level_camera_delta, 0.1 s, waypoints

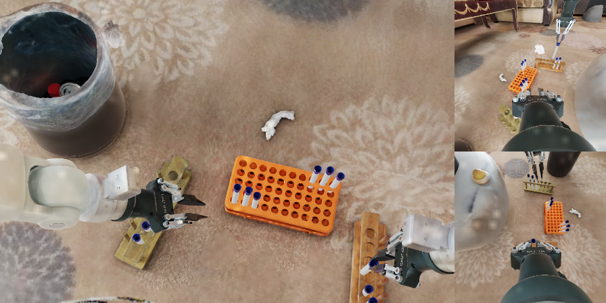R 255 983 193, -32 94 7, 22 0 98, 14. L -47 1007 297, 70 71 11, 16 0 -99, 24. Camera 1212, 0 92 38, 100 0 0

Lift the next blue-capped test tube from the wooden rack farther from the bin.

R447494534501497501486 L527500520501500501501
